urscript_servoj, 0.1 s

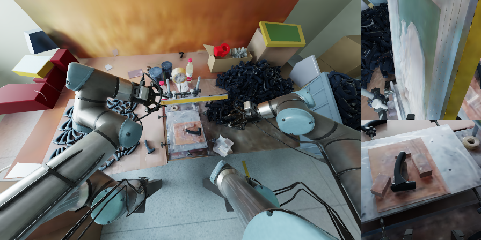R joints 53 -108 129 -93 -58 -301, 374 -246 202, 12 58 -81, 98 -20 0, 42. L joints 64 -107 126 -146 -119 -100, 421 99 337, 26 -67 -69, -82 23 -53, 36. Camera 106 29 741, 46 -1 -89, -1 -100 0
servoj([0.9186, -1.8854, 2.2454, -1.6217, -1.0162, -5.2575]) # right
rq_move(131) # right
servoj([1.1106, -1.8642, 2.1969, -2.5566, -2.0786, -1.7528]) # left
rq_move(149) # left

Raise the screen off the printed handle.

servoj([0.9201, -1.8878, 2.2455, -1.6226, -1.0151, -5.2549]) # right
rq_move(130) # right
servoj([1.1114, -1.8670, 2.1942, -2.5550, -2.0792, -1.7580]) # left
rq_move(151) # left
